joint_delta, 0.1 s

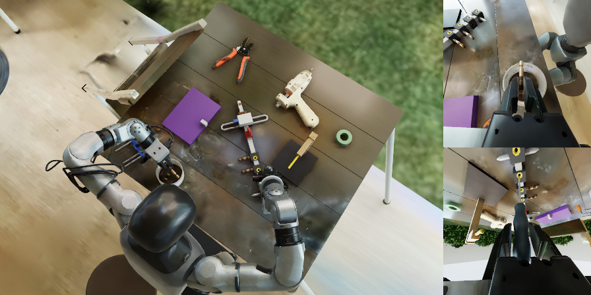R joints -100 -73 61 -6 -71 -63 12, 328 -90 157, 45 38 -80, -64 77 1, 27. L joints -89 105 -109 -9 -53 -26 -65, 175 164 70, -11 -75 -65, -99 14 1, 8. Camera 51 -151 1237, 23 19 -96, 61 -79 -1

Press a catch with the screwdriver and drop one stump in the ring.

R500500500500500500500473 L511489493537503454482492
